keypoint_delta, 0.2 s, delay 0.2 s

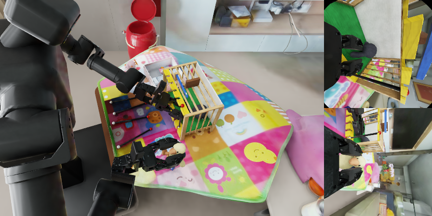R 74 744 305, 92 15 35, 36 0 -93, 39. L 128 837 540, 91 34 -26, -27 0 -96, 35. Camera 915, 0 83 56, 100 0 0

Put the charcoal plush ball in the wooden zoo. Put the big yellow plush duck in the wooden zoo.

R487501528513500464485500538 L431495514496501494500502502
